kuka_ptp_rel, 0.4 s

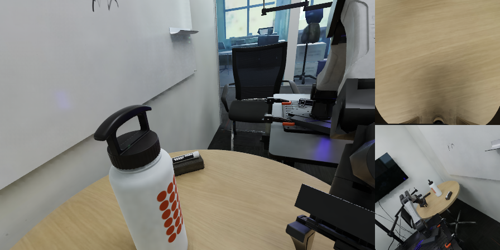R joints 24 132 91 -10 11 14, 504 200 19, 64 8 -76, 11 -99 -1, 57. Camera 710 212 354, -50 -75 -42, -79 60 -12

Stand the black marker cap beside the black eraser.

GRIP(56.0)
